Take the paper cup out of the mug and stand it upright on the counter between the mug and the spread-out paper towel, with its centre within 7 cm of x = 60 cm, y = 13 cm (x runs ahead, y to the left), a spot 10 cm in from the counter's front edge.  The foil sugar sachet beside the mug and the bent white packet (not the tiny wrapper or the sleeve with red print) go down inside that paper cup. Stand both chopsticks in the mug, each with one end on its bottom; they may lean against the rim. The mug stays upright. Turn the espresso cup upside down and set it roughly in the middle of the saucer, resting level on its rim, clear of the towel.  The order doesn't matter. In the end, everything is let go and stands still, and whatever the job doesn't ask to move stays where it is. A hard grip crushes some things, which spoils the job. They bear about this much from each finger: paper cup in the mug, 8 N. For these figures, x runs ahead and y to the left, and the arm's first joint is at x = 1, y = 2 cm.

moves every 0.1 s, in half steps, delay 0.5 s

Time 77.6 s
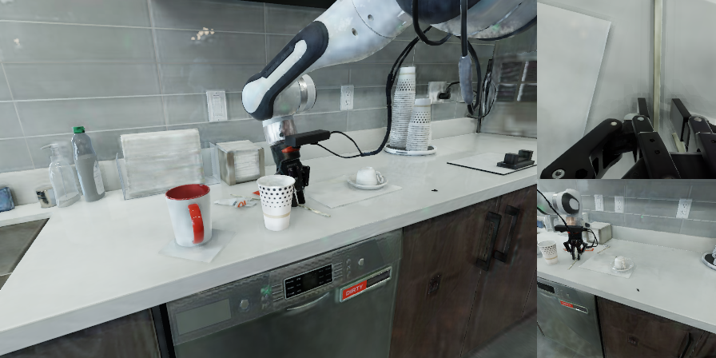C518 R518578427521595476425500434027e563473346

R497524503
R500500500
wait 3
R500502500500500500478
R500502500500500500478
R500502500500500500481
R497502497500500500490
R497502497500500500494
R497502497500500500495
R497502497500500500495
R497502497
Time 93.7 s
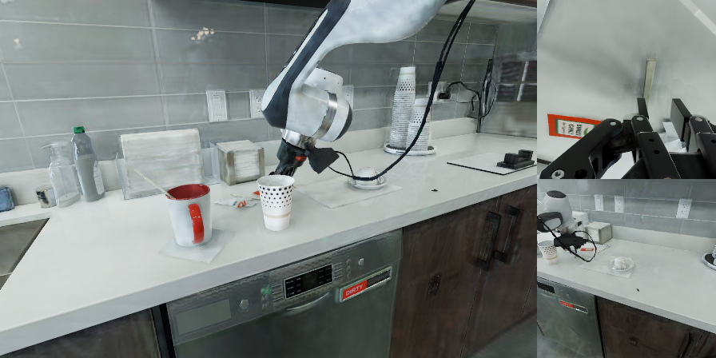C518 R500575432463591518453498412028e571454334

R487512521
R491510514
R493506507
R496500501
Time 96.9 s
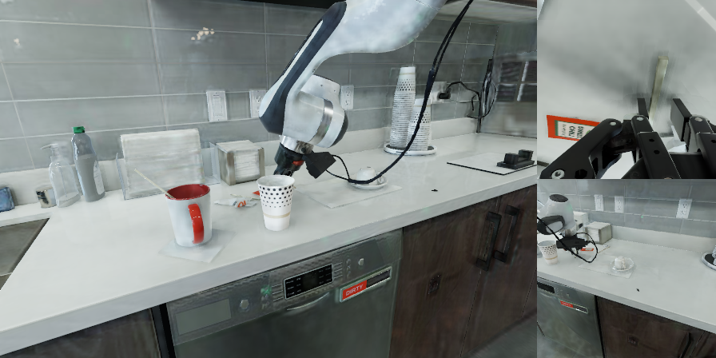C518 R499577434462591519453499412028e570457336

R496510507
R496512507
R496514507
R496516507
R496518507
R496520507
R496522507
R496524507
R496526507
R496528507
R500500500
hold
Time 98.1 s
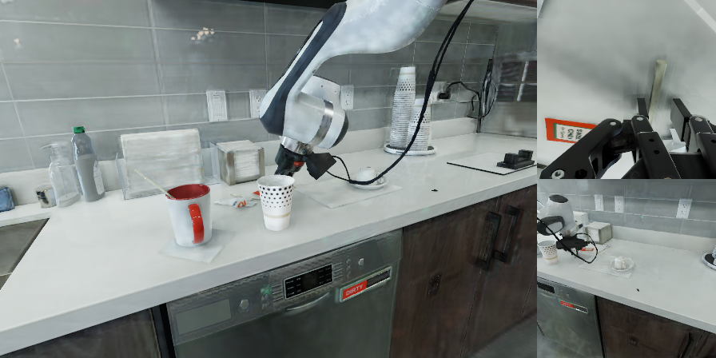C518 R499578434462591519454499411028e570457336

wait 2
R499502501500500500478
R499502501500500500478
R499502501500500500481
R499504501500500500490
R499502501500500500493
R499502501500500500494
R499502501500500500495
hold
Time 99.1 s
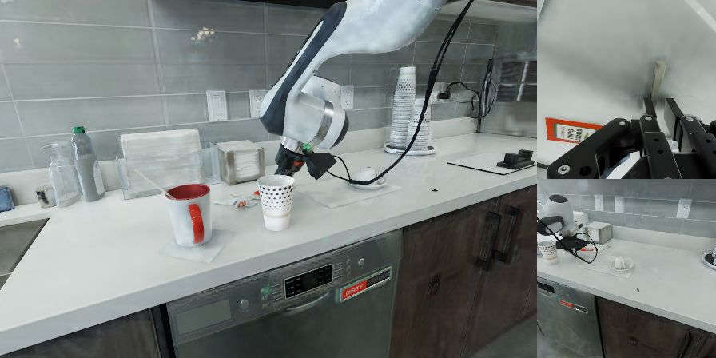C518 R499578434462591519454499411011e570457336

hold
hold
hold
hold
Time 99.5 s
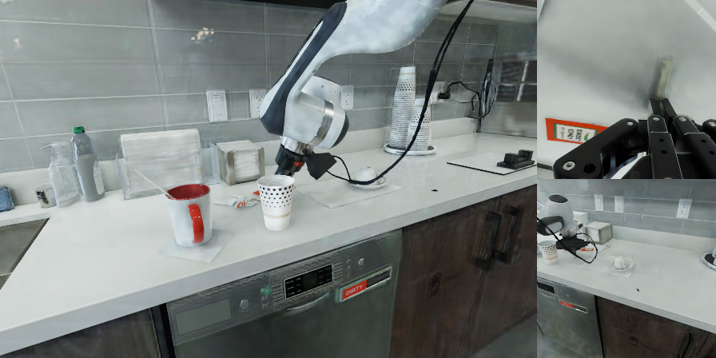C518 R499578434462591519454500411006e570457336

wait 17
R497474500
R497446497
R487396480496492493495
R477352458491482484495
R467322432484466468495
R460308414482454454495
R455312402484444441495
R454324401485440434495
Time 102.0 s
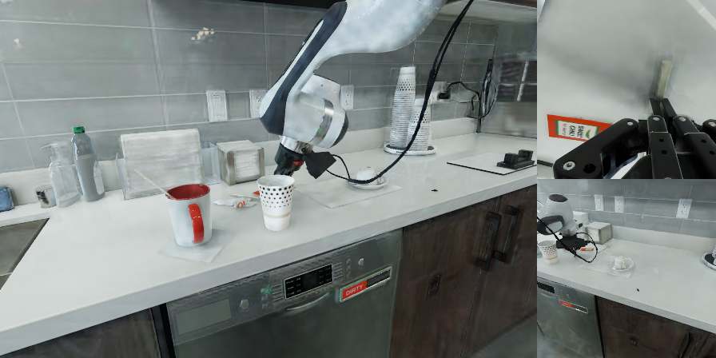C518 R498576434462591520454500411005e570456335

R448338401491436429495
R444348405495432425495
R435358407504430422495
R424366407508426424495
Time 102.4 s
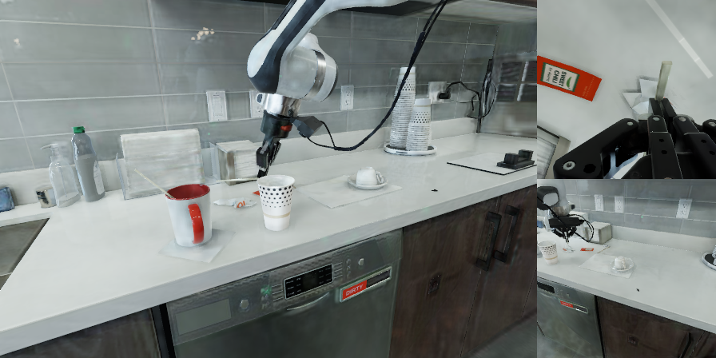C518 R493554427475596508471500404005e570450328

R416384401514426427495
R410394395519426430495
R425446411516442447495
R444492429510458461495
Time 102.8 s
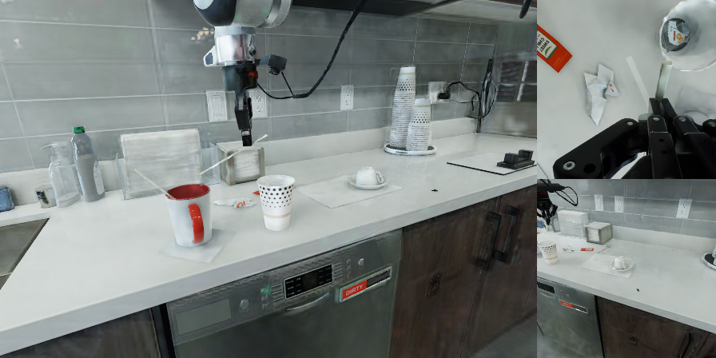C518 R486529411511599502504502400005e562450323

R477508461501478477495
R502502487496488487495
R514488500493494493495
R514476498493496496495
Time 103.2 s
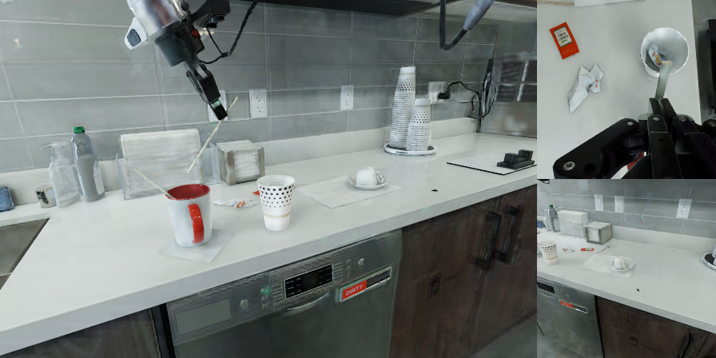C518 R474513396542588523541504409005e546458318

R509476492494496497495
R506478486494494497495
R505482485494496497495
R505486485
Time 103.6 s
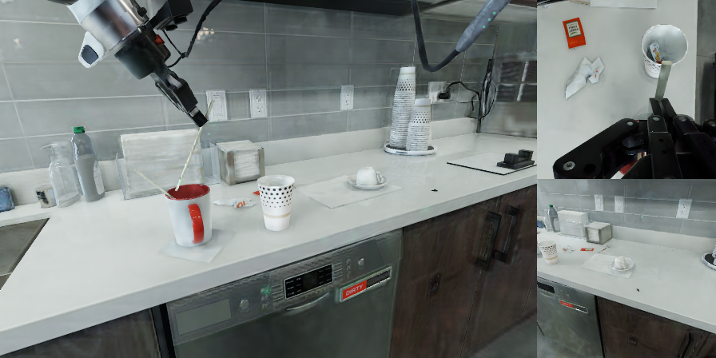C518 R468516390549581533551503414005e539462313

R503490486
R502496490
R500500494
hold
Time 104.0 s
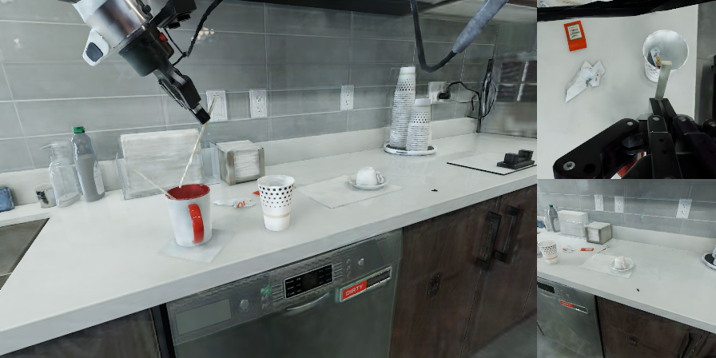C518 R469514391549581532553502415005e539462314

hold
hold
hold
hold
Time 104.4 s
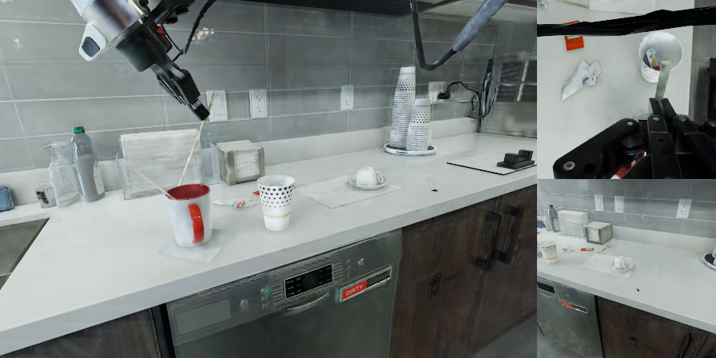C518 R469512389550581532553500416005e539462313

R500530500
R501558499
R501586501
R498598504
R500594506
R500568506504502504495
R498556504504502504495
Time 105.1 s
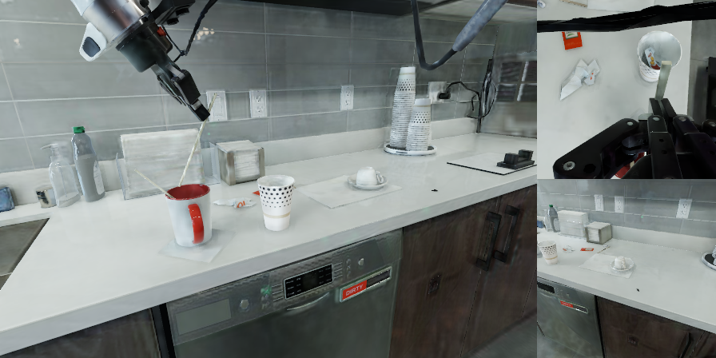C518 R469514389550581531553499415005e539462313

R496548504504502507495
R496546504504502507495
R496544504504502507495
R496538504503504506495
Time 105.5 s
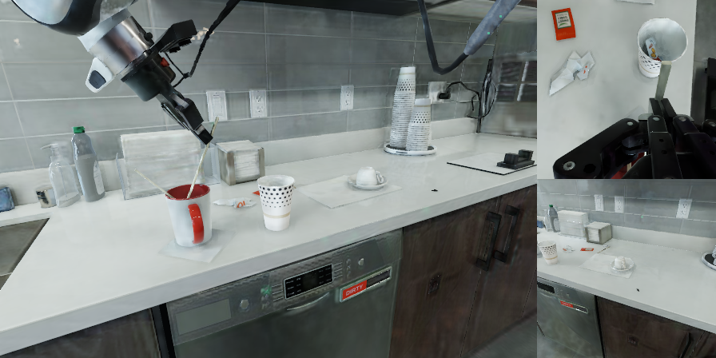C518 R469525388552580531554497416005e539462313

R494534503503504506495
R493532504504504507495
R491534505504502507495
R491536505504502507495
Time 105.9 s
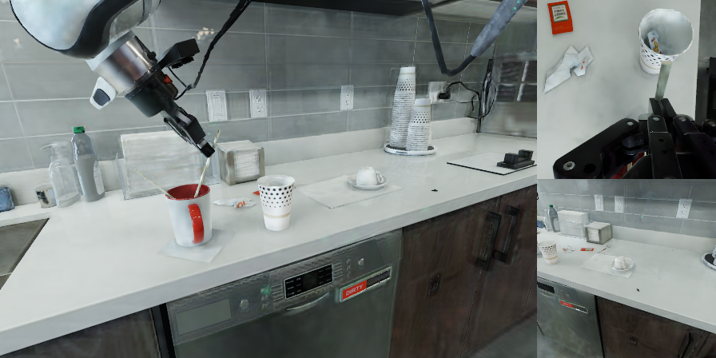C518 R470531388552580531554497416005e540462314

R491532505504502507495
R491526505504502507495
R491520505503502506495
R491516505503502506523
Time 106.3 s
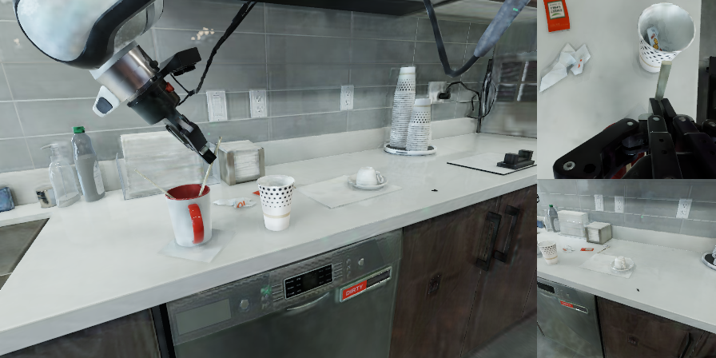C518 R470534388552580531554497416005e540462314

R491514505503504506523
R491514505503504506522
R493514504503502506513
R494512503
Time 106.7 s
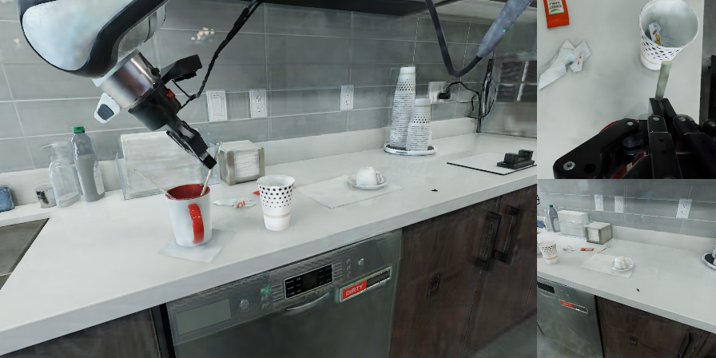C518 R470537388552580531554497416005e540462314

R497508500
R499502499
hold
hold
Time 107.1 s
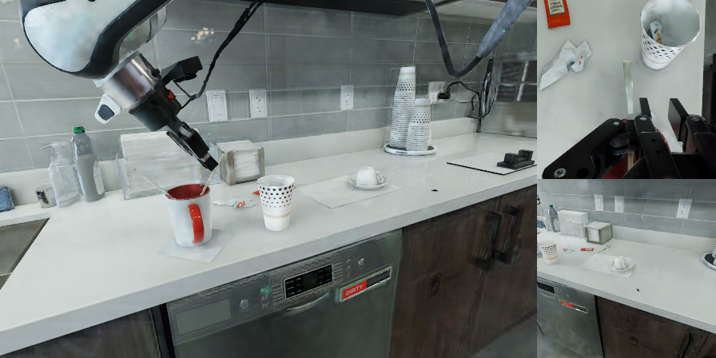C518 R470537389551580531554498416024e540462314

hold
hold
hold
hold
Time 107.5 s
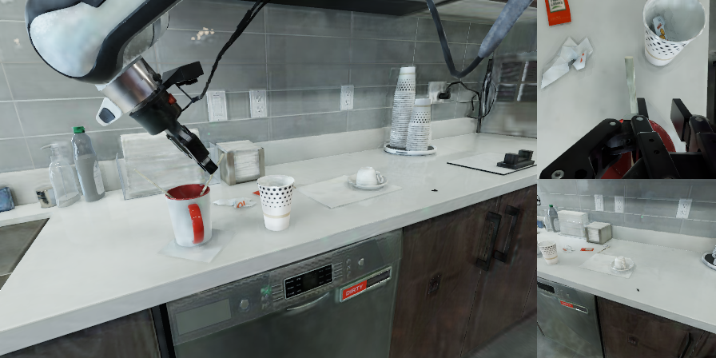C518 R469539389550581531553500415028e540462315

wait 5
R486474491
R472452482
R457412472
R450382464
R457384472
R467404482497498494500
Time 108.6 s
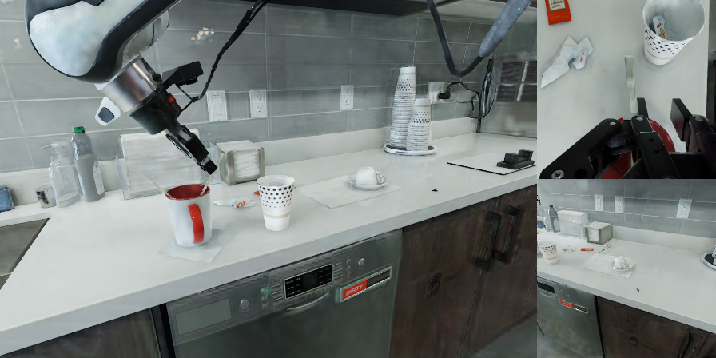C518 R469539389549581531553500415028e540462314

R479450495497500494500
R487486504497500491500
R491506505497498491500
R494512503497498491500
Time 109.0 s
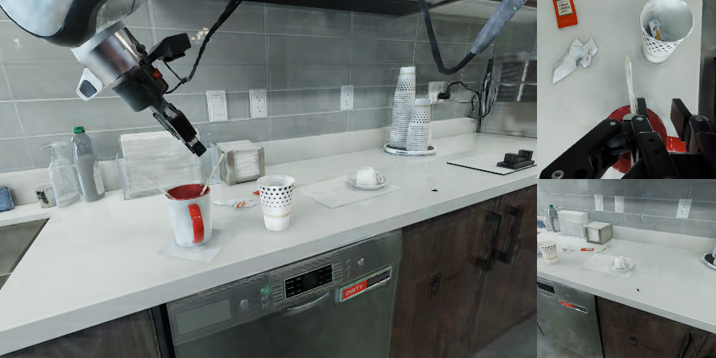C518 R464526385548582532553502415028e539463313

R494508500499498493500
R497502497499498493500
R496498498
R493492501
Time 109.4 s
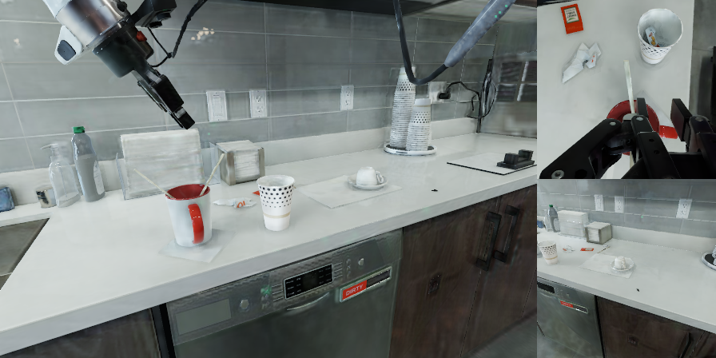C518 R462515383547582532552503415028e536465312

R494488503
R496488504
R500492503
R501496501
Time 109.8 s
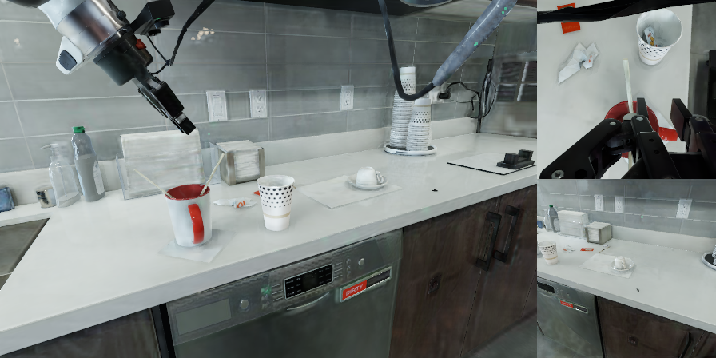C518 R462518383550581531553500415028e534469312

hold
hold
hold
R503504500
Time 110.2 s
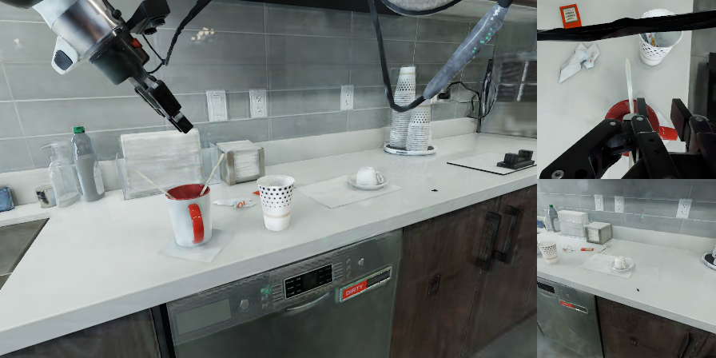C518 R461517383550580532553500415028e532471312

hold
hold
hold
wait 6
R499498499
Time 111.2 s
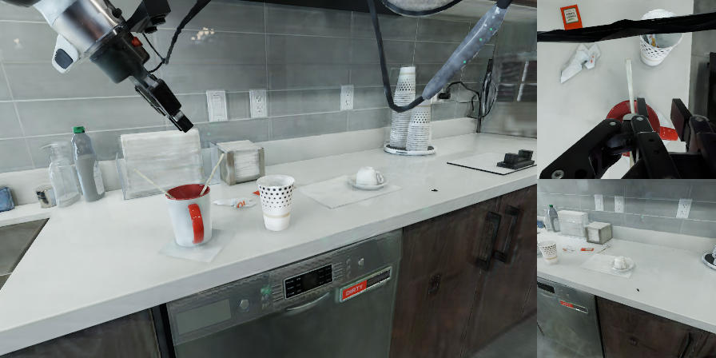C518 R461517384550580532553500415028e532471312

R499498499
R499498499
hold
hold
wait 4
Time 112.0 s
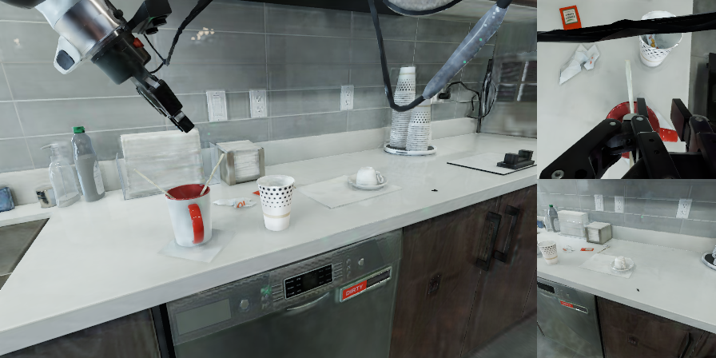C518 R461517384551580532553500415028e532471312

hold
hold
hold
hold
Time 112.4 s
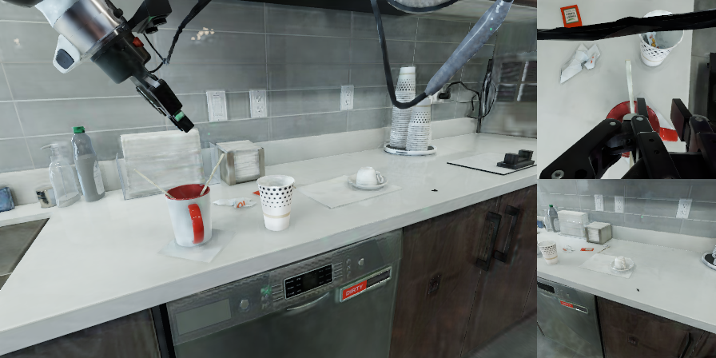C518 R461517384550580532554500416028e533470312

done
